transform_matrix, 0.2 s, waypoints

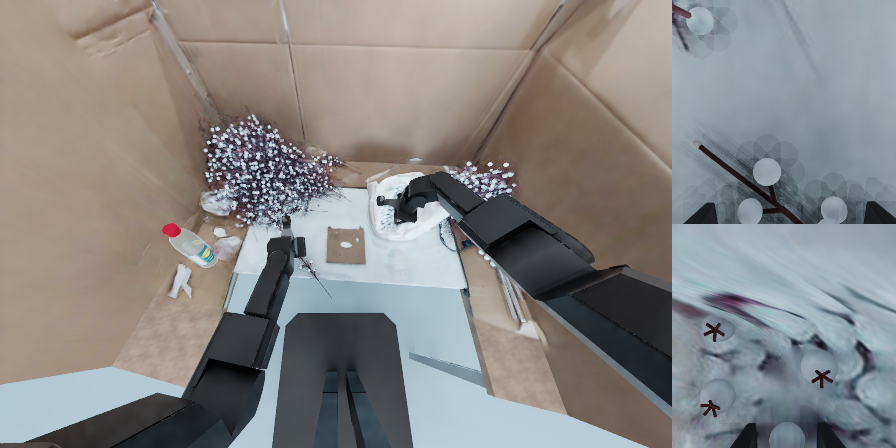R 578 -204 70, 1 9 -100, 98 -20 0, 23. L 480 184 29, 34 4 -94, 12 -99 0, 57. Base. Camera 219 28 676, 49 0 -87, 0 -100 0
right matrix: 0.195 0.981 0.015 0.578 0.977 -0.195 0.089 -0.204 0.091 -0.003 -0.996 0.070; gripper: 0.023
left matrix: 0.932 0.115 0.344 0.480 0.106 -0.993 0.044 0.184 0.347 -0.005 -0.938 0.029; gripper: 0.057
base: 0.000 0.000 0.000

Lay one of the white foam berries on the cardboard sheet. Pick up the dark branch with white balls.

right matrix: 0.194 0.981 0.014 0.578 0.977 -0.194 0.090 -0.203 0.091 -0.004 -0.996 0.065; gripper: 0.024
left matrix: 0.933 0.115 0.342 0.481 0.105 -0.993 0.046 0.185 0.345 -0.007 -0.938 0.024; gripper: 0.058
base: 0.000 0.000 -0.001
